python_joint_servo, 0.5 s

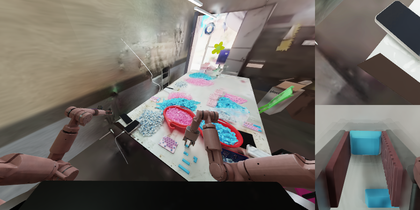R joints -68 117 112 -98 -24 109 28, 426 -232 26, 0 0 -100, -59 -81 0, 23. L joints -104 -88 96 -120 6 87 -23, 628 446 180, 73 2 -69, 2 -100 0, 81. Torso joints 108. Base. Camera 57 2 704, 80 1 -61, 0 -100 0
right.servo_j([-1.184, 2.034, 1.962, -1.704, -0.416, 1.899, 0.487])
right.gripper.move(0.023)
left.servo_j([-1.809, -1.536, 1.671, -2.088, 0.110, 1.517, -0.403])
left.gripper.move(0.081)
torso.move(0.108)
base.move(0.000, 0.000, 0.000)

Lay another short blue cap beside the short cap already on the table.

right.servo_j([-1.192, 1.991, 1.914, -1.682, -0.362, 1.904, 0.545])
right.gripper.move(0.036)
